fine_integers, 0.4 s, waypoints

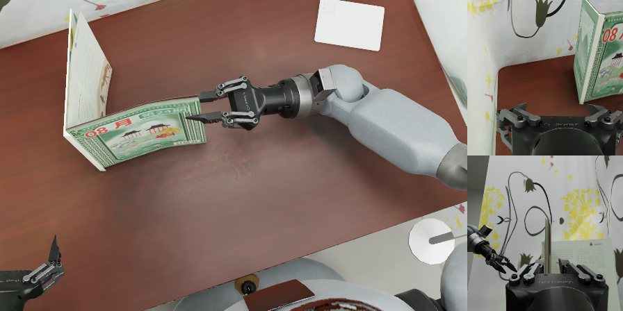R 418 20 210, 8 93 37, 100 -8 0, 25. L 304 341 183, 79 -21 -57, -27 -96 -2, 102. Camera 104 46 1256, 20 -7 -98, -31 -95 0
41795,1991,20971,-9739,-8940,-14356,2540,30374,34137,18268,26684,-3864,13918,10180

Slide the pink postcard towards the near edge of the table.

41835,-4833,20439,-10284,-9038,-15010,0,30374,34138,18268,26684,-3865,13918,10180
